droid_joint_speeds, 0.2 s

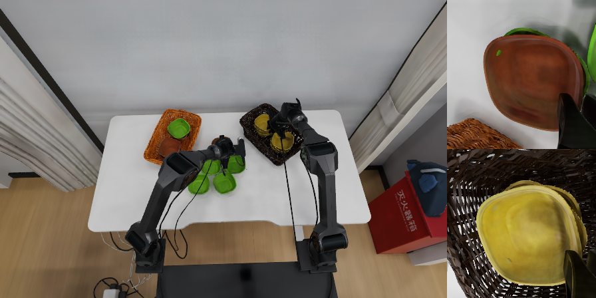R joints 7 136 -110 13 51 67, 521 -177 105, 24 20 -95, -87 -40 -30, 11. L joints -41 133 -90 36 39 16, 420 44 62, 41 8 -91, -90 -11 -41, 14. Camera -188 31 1152, 50 1 -87, 0 -100 -1

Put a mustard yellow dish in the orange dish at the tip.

[-0.01, 0.01, -0.02, 0.00, 0.01, 0.00, 1.00, -0.01, -0.23, 0.09, -0.09, 0.13, 0.09, 0.84]
